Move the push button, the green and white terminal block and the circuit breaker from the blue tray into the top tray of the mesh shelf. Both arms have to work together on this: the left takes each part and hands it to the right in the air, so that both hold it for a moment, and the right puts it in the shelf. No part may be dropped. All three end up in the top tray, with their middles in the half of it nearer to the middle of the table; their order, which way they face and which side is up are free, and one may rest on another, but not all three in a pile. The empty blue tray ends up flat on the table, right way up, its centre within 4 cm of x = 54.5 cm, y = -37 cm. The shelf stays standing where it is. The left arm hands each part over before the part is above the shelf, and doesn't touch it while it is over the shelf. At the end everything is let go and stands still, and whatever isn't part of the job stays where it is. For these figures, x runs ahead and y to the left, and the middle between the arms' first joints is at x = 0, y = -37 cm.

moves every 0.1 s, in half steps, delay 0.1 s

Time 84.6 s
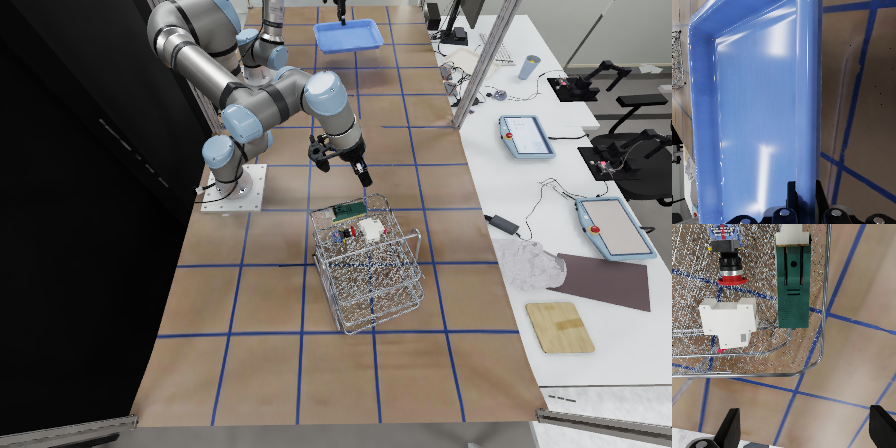C561 R520666381533594510471500596086 L514710670514561422488579560013

L620598280506508502490
L594578316504506502490
L594584274502508500490
L581584236500510500490
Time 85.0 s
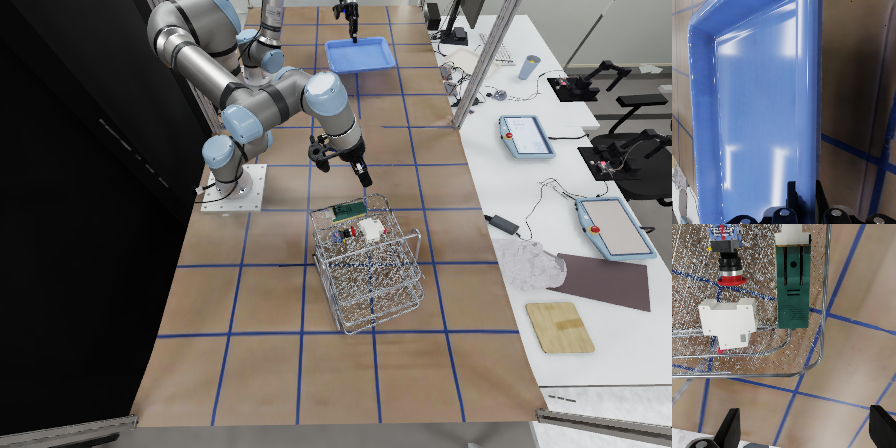C561 R520666381533594510471500596086 L528721647511563423489577562013

L560568281500508500490
L547568243498510498490
L527566217496512498490
L514550272496510498490
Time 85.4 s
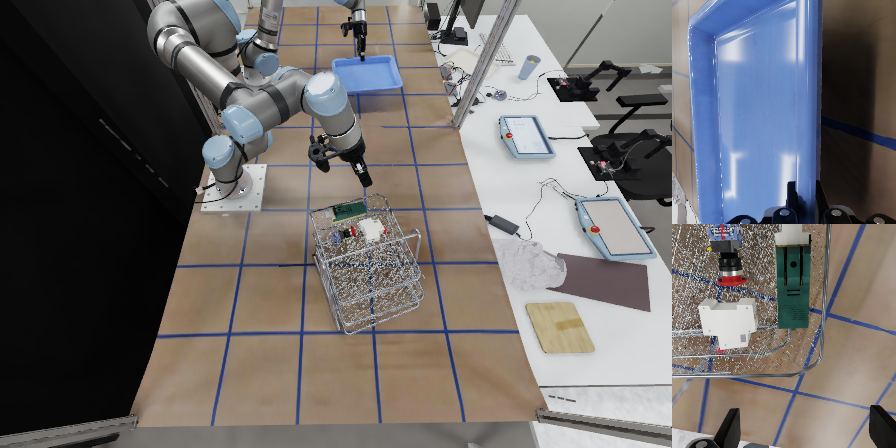C561 R520666381533594510471500596086 L537729619509564423492577563013

L495548248492512498490
L475542244490512498490
L474532296492510500490
L460528293492510500490
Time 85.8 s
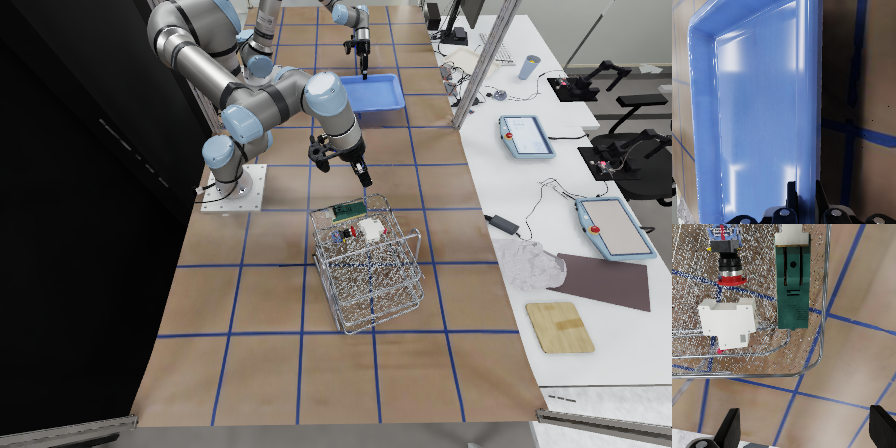C561 R520666381533594510471500596086 L538735589506562421496579561013

L450524307492510500490
L447520323492510502490
L451516359492508502490
L464512405494506502490
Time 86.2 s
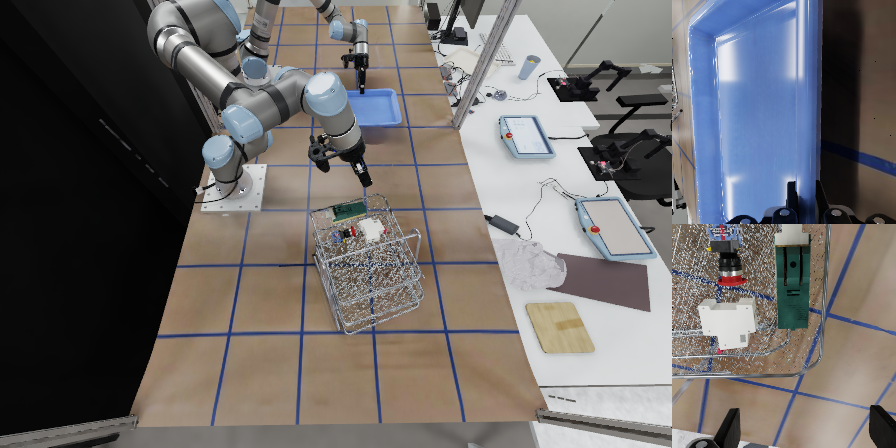C561 R520666381533594510471500596086 L533737566503559419499581559013

L477508442
L485506470
L492506484
L494504492
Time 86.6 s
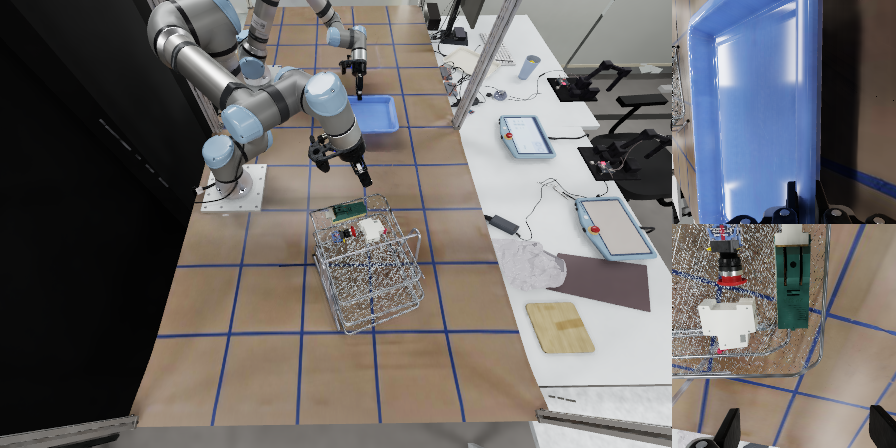C561 R520666381533594510471500596086 L530738557501558418499582558013

L496504496
L498504498
L498504498
hold
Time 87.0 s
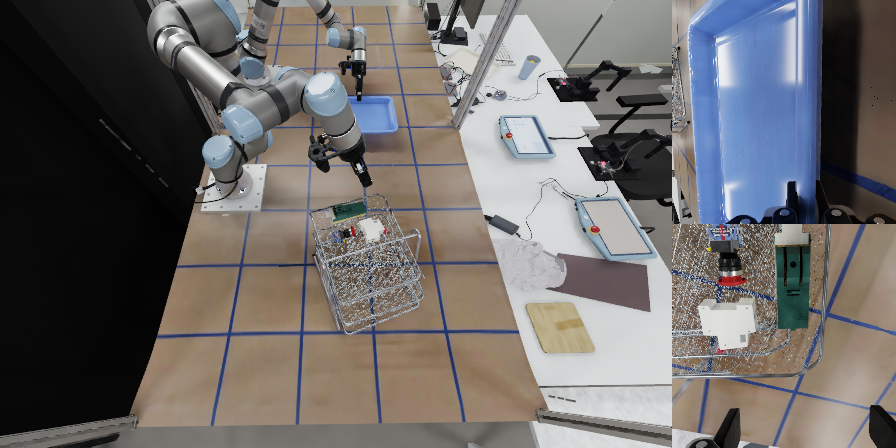C561 R520666381533594510471500596086 L529738556501557418499582557013

hold
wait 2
L502508502
L502520502
L500530502
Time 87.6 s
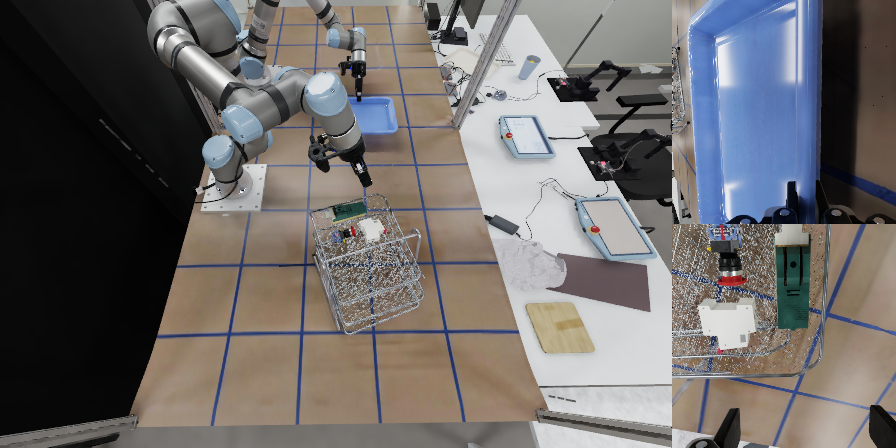C561 R520666381533594510471500596086 L529739556500557418499582557013

L500536502
L500540500
L500540500
L500536502
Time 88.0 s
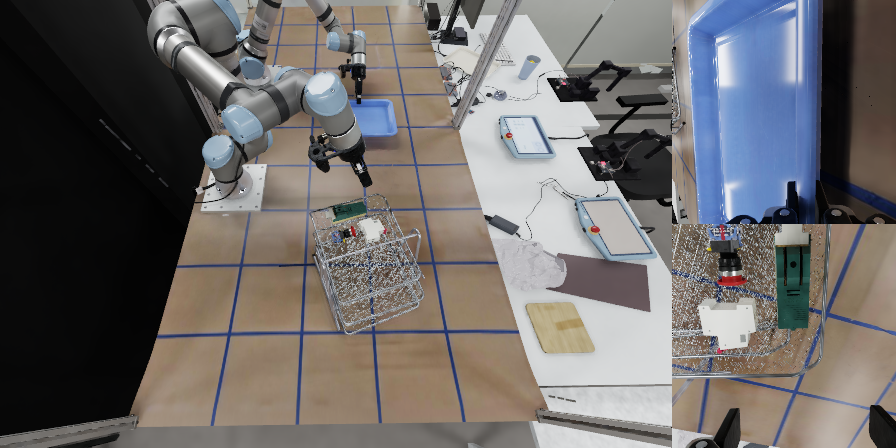C561 R520666381533594510471500596086 L529743556500557418499582557013

L500530502
L500522502500500500518
L500514502500500500518
L502508502500500500518
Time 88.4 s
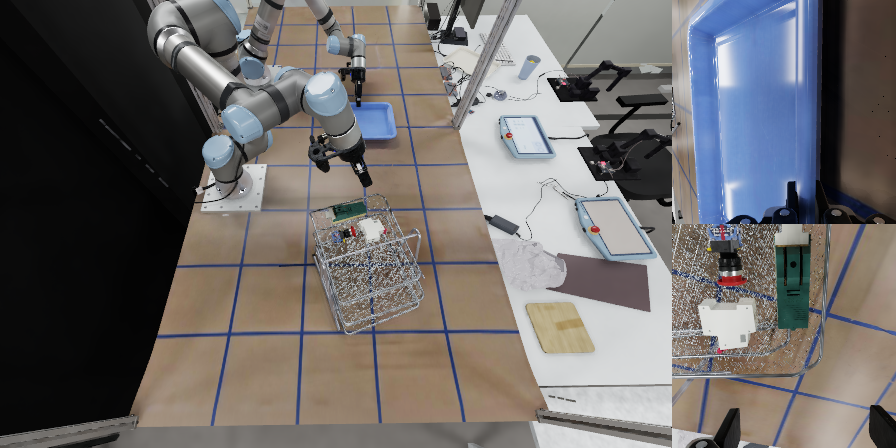C561 R520666381533594510471500596086 L529747556500557418499582557013

L502504502500500500518
L500492518500500500509
L501478534
L501452558
